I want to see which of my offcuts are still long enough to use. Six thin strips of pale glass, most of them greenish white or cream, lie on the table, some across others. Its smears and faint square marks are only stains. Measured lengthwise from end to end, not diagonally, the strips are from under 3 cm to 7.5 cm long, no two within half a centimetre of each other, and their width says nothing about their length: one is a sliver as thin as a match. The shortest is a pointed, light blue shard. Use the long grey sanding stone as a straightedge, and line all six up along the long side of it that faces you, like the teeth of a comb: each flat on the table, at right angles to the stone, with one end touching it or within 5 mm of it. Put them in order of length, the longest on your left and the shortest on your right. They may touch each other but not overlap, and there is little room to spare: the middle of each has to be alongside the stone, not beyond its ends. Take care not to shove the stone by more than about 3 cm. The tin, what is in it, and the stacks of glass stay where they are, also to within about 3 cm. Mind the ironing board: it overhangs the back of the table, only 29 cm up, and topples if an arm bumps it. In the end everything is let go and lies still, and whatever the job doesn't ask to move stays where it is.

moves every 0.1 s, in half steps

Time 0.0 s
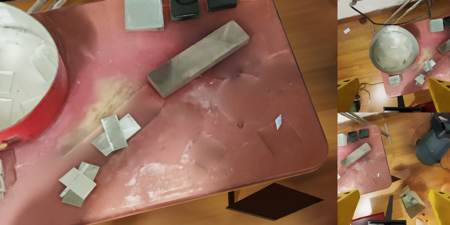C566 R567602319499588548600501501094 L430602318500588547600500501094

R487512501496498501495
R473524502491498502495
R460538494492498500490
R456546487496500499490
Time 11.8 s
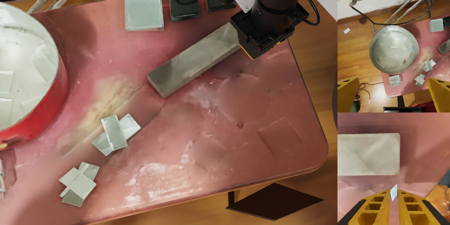C566 R536671352498600502580500560008 L430602318500588547600500501094

R496502499
hold
hold
hold
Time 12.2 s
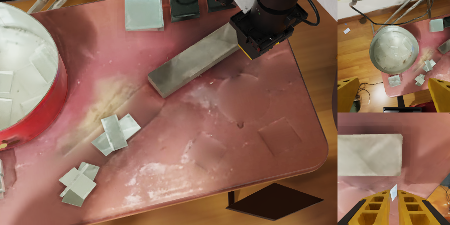C566 R535672352497600501580501560008 L430602318500588547600500501094

hold
R485508503
R477514503502500500500
R468516506504500501500
R465512503504498501500
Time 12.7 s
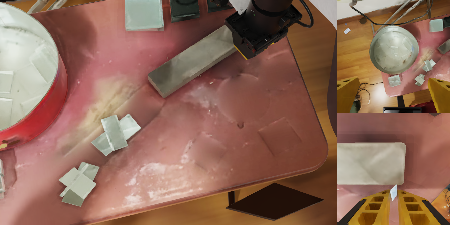C566 R533674354497600503579500561008 L430602318500588547600500501094

R474510497
R489510496
R498510498
R504510499500504500500
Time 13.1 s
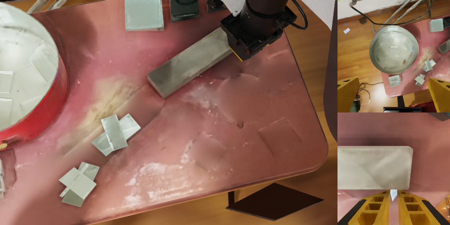C566 R532675354497600504579500562008 L430602318500588547600500501094

R508512500
R512510501
R508508500
R508504500
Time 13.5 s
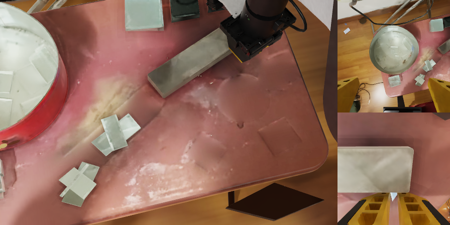C566 R532676354497600504579500561008 L430602318500588547600500501094

R506504499
R506502499
R506502499
R506502499
R506502499
R506502499
R506502499
R504502499
hold
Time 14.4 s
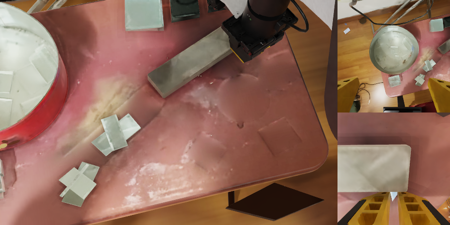C566 R533676354497600504579500561008 L430602318500588547600500501094

hold
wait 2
R500500500500502500514
R500500500500500500506
R498462510510500502500
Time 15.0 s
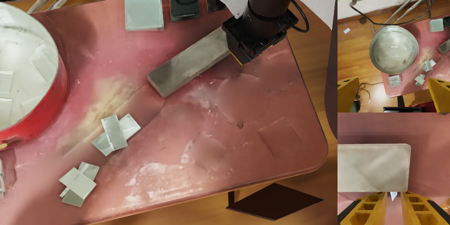C566 R533676354497600503579500561016 L430602318500588547600500501094

R496426518522500505500
R471394504518510504500
R448366487511520504500
R434376474509530504500
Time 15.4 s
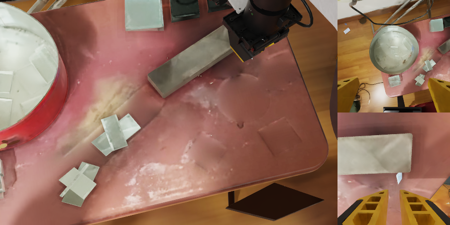C566 R531668350497600502582501557014 L430602318500588547600500501094

R420396473513532505500
R424412461512536502500
R447428470510532502500
R448440464510532502500
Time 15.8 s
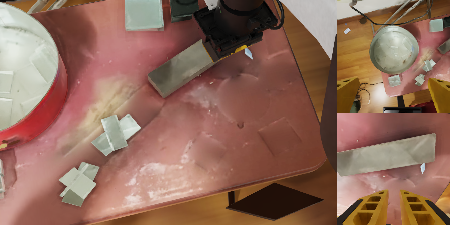C566 R520660344497600503589502545014 L430602318500588547600500501094

R446448456508534502500
R435452439506536499500
R447456450506530499500
R449460452506532499500
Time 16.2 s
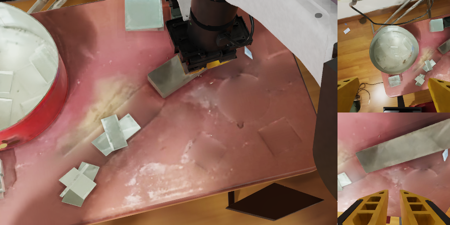C566 R511658336497600502595503532014 L430602318500588547600500501094

R449466452506536499500
R439468442506538499500
R452466455508530500500
R454464457508532500500
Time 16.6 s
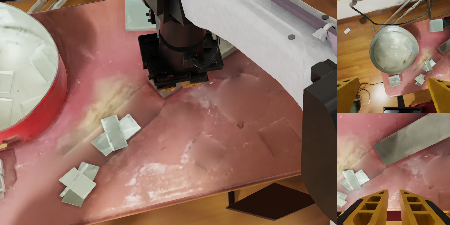C566 R502658328498600501598502518014 L430602318500588547600500501094

R450462457508534500500
R436464446508536502500
R449462459510530502500
R449466463510532502500
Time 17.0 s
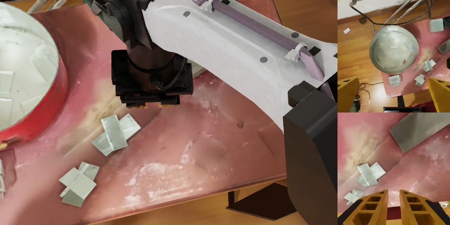C566 R493658321498600500600502504014 L430602318500588547600500501094

R445470462508534502500
R430474454506536501500
R440474467508530502500
R439482469506532501500
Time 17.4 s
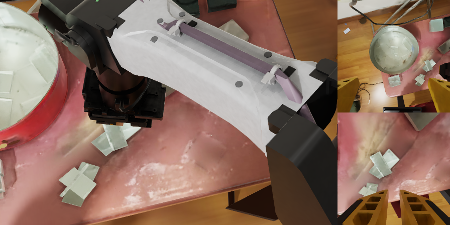C566 R484657313498600500600502491014 L430602318500588547600500501094

R438492462504534499500
R426496452503536497500
R441492461504530499500
R440486463506534501500
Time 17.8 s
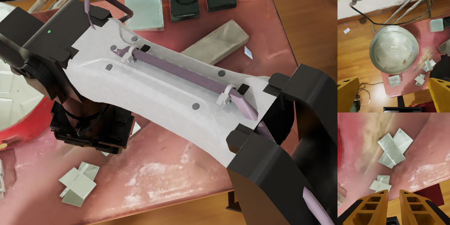C566 R475659305501600499597499477014 L430602318500588547600500501094

R437482460506536501500
R428480454506536501500
R441484461506528501500
R449486469505536503500
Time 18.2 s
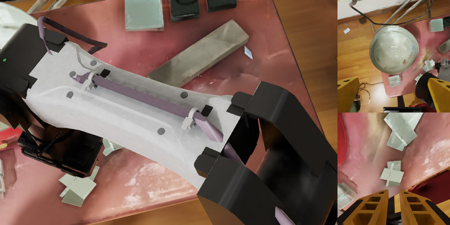C566 R467659298501600499593498463014 L430602318500588547600500501094

R456488474505542503500
R463486480503536503500
R478496489503526503500
R488500499503518503500
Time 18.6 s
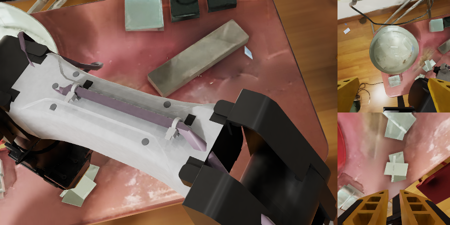C566 R463660296501600498586498448014 L430602318500588547600500501094

R495504503504514501500
R501510504502510498500
R505514503502508498500
R507516504502508498500
